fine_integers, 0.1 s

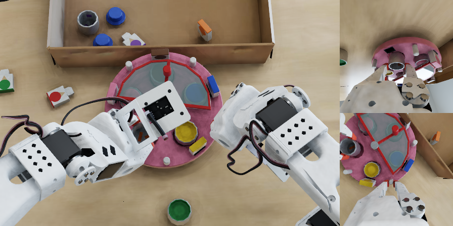R 173 -87 51, 40 21 -89, 74 -64 18, 8. L 152 16 49, 39 -47 -79, 89 43 17, 27. Camera -120 -2 700, 42 -3 -91, -4 -100 1
17338,-8663,5083,-27350,-13167,-7339,753,15181,1581,4923,13852,20838,-2537,2677

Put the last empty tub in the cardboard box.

17114,-8400,5018,-27350,-13168,-7339,0,16258,1437,8307,13371,21001,-2682,1588
